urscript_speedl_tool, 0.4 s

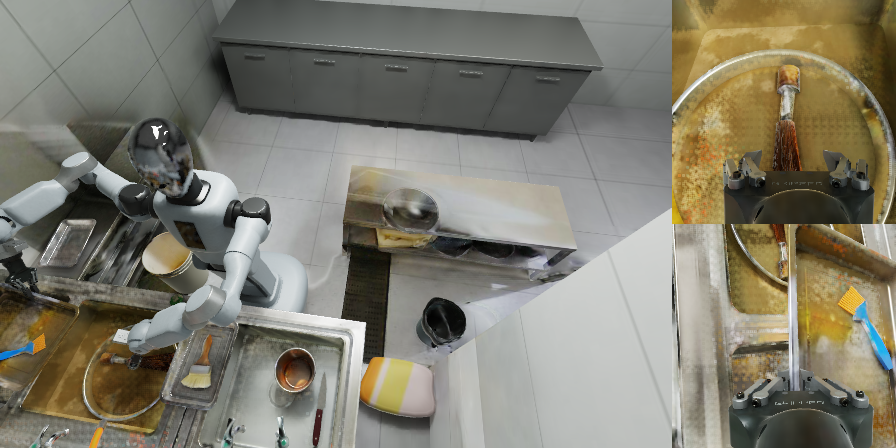R -1149 1179 421, 15 81 -56, -22 -53 -82, 13. L -773 1321 241, -53 85 -5, 7 10 99, 75. Camera 1266, 0 84 54, 100 0 0

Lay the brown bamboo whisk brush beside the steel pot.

speedl(in_tool([0.000, 0.000, 0.000, 0.00, 0.00, 0.00]), a=5) # right
rq_move(255) # right
speedl(in_tool([0.003, -0.011, 0.079, 0.00, 0.00, 0.00]), a=5) # left
rq_move(67) # left
